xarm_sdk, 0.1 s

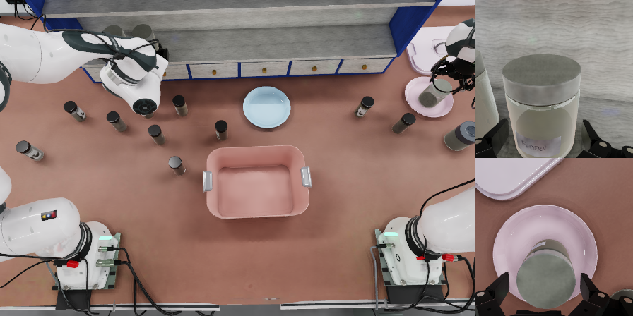R 535 -731 101, 0 0 -100, -60 -80 0, 86. L 686 352 152, 93 15 -34, 16 -99 1, 86. Camera -88 27 1045, 35 0 -94, -1 -100 -1
right.set_servo_cartesian([534.9, -731.1, 100.8, -179.8, -0.1, -36.6])
right.set_gripper_position(820)
left.set_servo_cartesian([686.0, 351.9, 152.4, 178.9, -70.0, 10.5])
left.set_gripper_position(824)

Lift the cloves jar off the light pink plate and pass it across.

right.set_servo_cartesian([534.0, -731.0, 90.5, -179.9, 0.0, -36.4])
right.set_gripper_position(823)
left.set_servo_cartesian([676.2, 352.8, 172.6, 179.4, -71.1, 10.1])
